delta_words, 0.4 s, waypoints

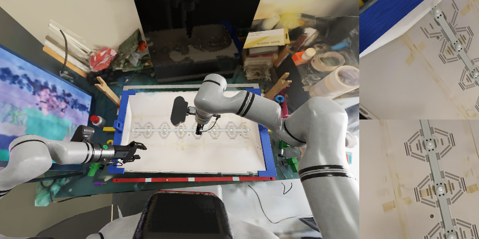R 47 642 196, -3 100 3, 21 -2 98, 31. L -197 593 83, 43 89 11, 60 -38 70, 41. Camera 750, -6 94 35, 100 6 0

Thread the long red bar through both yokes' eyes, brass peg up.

R right 122 up 41 near 19 tipaway 5 cw 24 tipleft 4 open 1 L right 55 down 24 near 47 tipnear 11 ccw 21 tipright 19 close 1
